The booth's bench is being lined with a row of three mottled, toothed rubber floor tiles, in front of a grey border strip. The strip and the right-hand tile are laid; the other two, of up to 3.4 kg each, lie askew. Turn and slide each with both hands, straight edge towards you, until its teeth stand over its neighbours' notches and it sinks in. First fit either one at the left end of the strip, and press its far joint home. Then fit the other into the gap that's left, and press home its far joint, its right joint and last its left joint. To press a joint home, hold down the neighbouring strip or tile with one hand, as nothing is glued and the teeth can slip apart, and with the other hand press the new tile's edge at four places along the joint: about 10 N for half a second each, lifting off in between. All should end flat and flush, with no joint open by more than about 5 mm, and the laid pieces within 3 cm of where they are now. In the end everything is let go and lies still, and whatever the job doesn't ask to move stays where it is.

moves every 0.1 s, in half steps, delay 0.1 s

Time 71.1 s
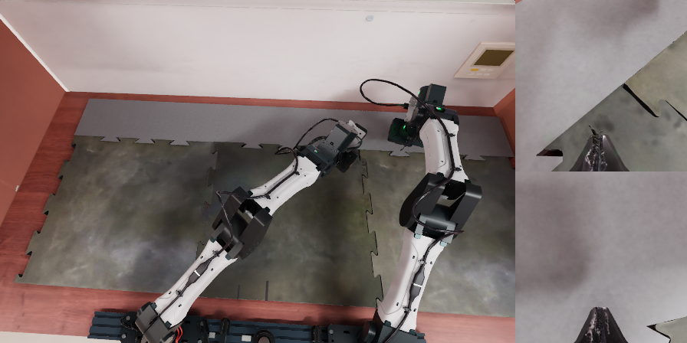C563 R607693379512592537595500470000 L563690368553566553571500429000

L501512496
L501510498
L501512498
L501510498
L501510498
L501510498
L501508498
L501508498
L501508498
L500506500
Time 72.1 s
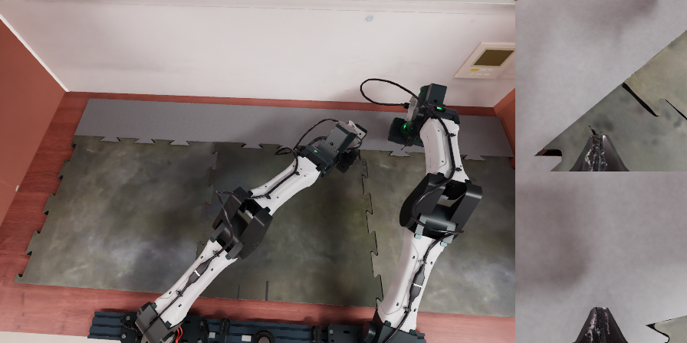C563 R607692379512592537595500470000 L563691368553566553571500429000

hold
hold
hold
L500496500
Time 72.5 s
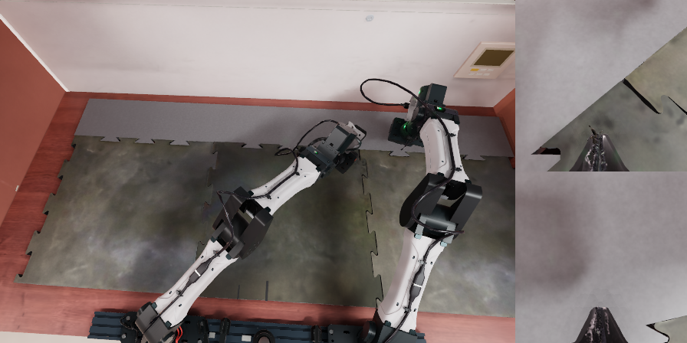C563 R607692379512592537595500470000 L563692368553566553571500429000

L500496500
L500496500
L500496500
L500496500
L500496500
R504486487 L501492498
R506472473 L503486499
R513460439497508503500 L507480492
R526454412494518506500 L510472488500502500500
R537462382488526511500 L516466484
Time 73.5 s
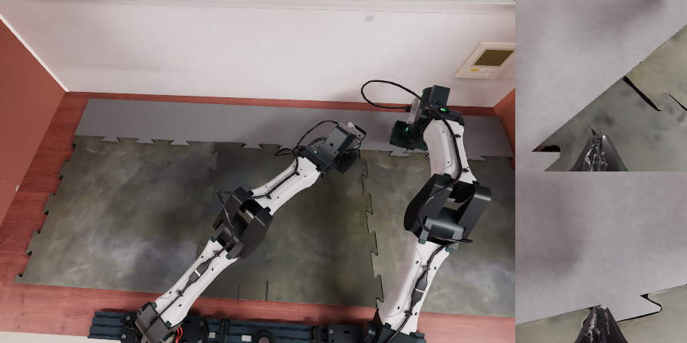C563 R608688370511593534595500468000 L562693367552568552571500429000

R539476368486532512500 L526456479503504497500
R535494356483534515500 L534454473503506497500
R529504354482536517500 L537452470506506495500
R527510353482536517500 L536458472506504494500
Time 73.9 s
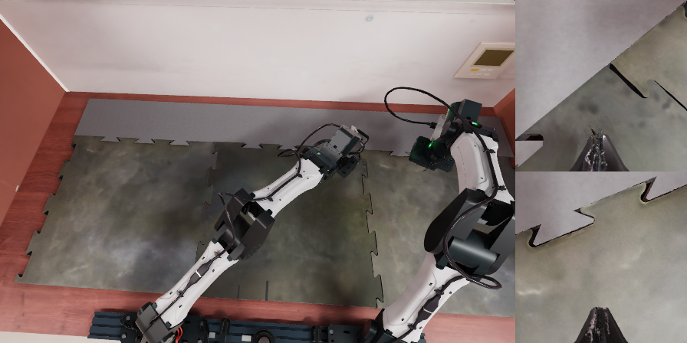C563 R614683346511597524588501452000 L565693363552570549569500427000

R527512355482536517500 L532468472506504495500
R526516357481534519500 L525478474
R526520357481534519500 L522486476503502499500
R525528359481534519500 L519492479503502499500
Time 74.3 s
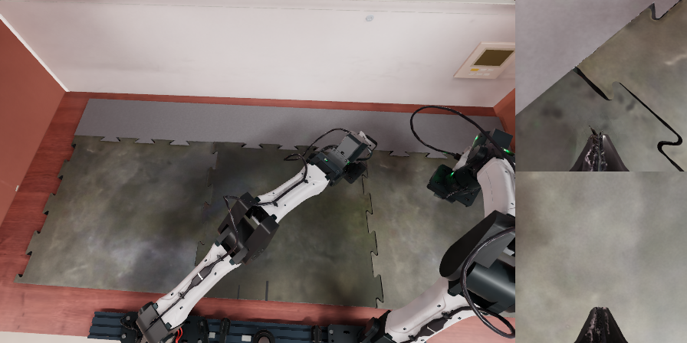C563 R620683321508599511577501436000 L570694358554569547566500425000

R523534360481534519500 L518498483503504499500
R517540371484530518500 L513508485
R516546383484526516500 L508516488
R510548409490514512500 L506520489
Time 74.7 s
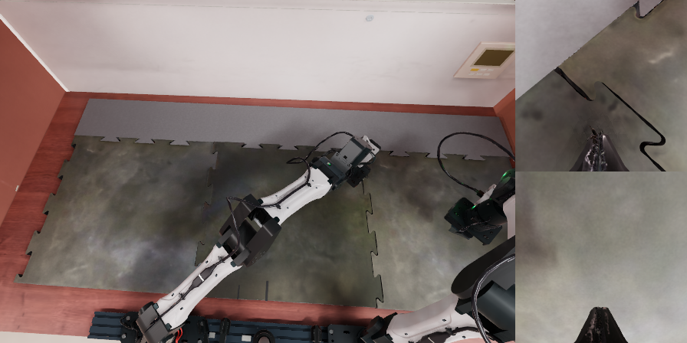C563 R625688298501600501563500423000 L571695357556569547565500424000

R508548429495506509500 L505516491
R506546454 L504512493
R504544468 L502516492
R499538483 L502514492
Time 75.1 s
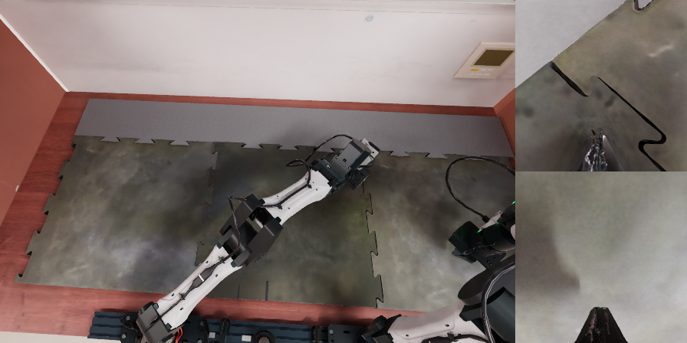C563 R627695288499600499560499420000 L572697356556568547565500424000

R497532491 L502512492
R497522497 L504508495
R497518497 L504508495
R499516497 L504508495
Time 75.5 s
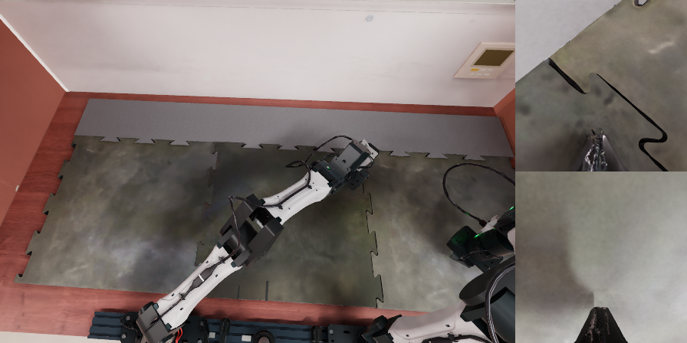C563 R626697287500600499561499421000 L572698356556568547565500424000

R497516497 L504508495
R499516497 L501508496
R496516499 L501508498
R496516499 L498508499
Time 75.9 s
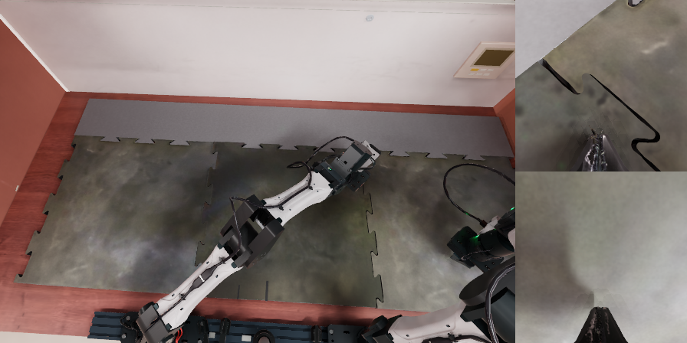C563 R627697287500600499561499421000 L573698355556568547564500423000

R496514499 L497508501
R496510499 L497504501
R497504501
hold
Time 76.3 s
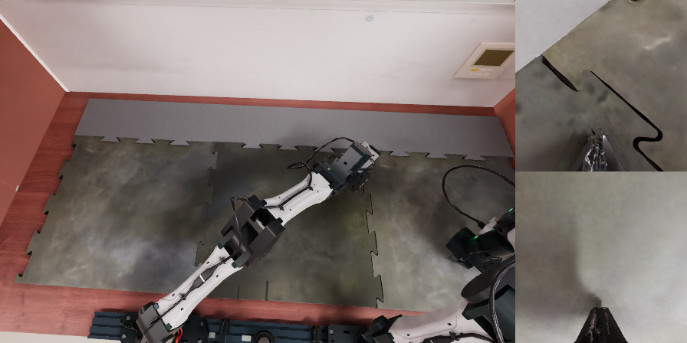C563 R626699286498600498561499421000 L572699355556569547564500423000

hold
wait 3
R500512500 L500504500
R500526500 L500508500
R492526493497500503500 L500514500
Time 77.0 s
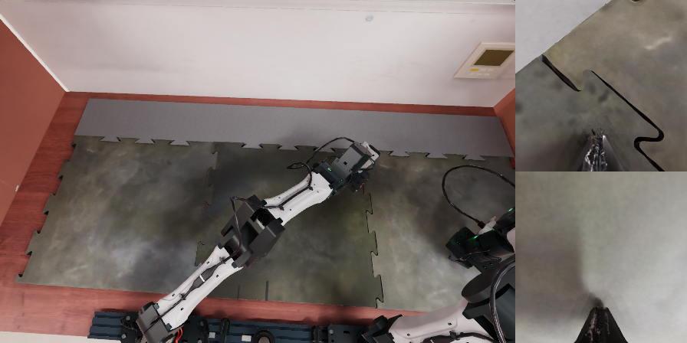C563 R627700287499600499561500421000 L572699355556568547564500423000

R483522486493500508500 L500520500
R478530483493500510500 L488544490494502506500
R473538479489500513500 L476568482488502513500
R473538479490500512500 L453640462475502528500
